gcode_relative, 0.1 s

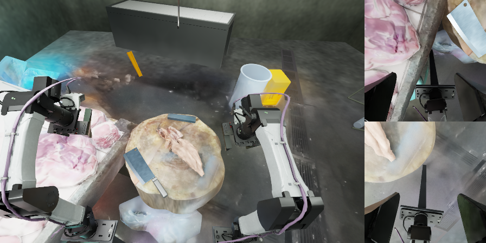R 285 -288 250, 39 7 -92, 17 -99 0, 87. L 270 356 305, 47 1 -88, 0 -100 -1, 87. Camera -126 -62 825, 69 1 -73, 5 -100 2

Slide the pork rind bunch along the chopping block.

T1 G91 G1 X2.0 Y11.3 Z-6.8 A-0.2 B0.4 C1.3 S87.0
